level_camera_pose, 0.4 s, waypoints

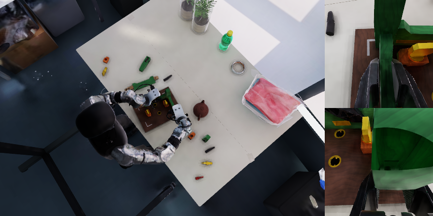R 63 1226 318, -30 62 72, 92 -2 40, 26. L -17 1217 388, 72 61 34, 43 -1 -90, 14. Camera 1257, -1 97 26, 100 1 0
R516807330470562572592498540026 L496804347572561534543499410014

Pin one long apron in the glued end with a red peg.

R514807331465561571590500544000 L494804347572560536545500411000
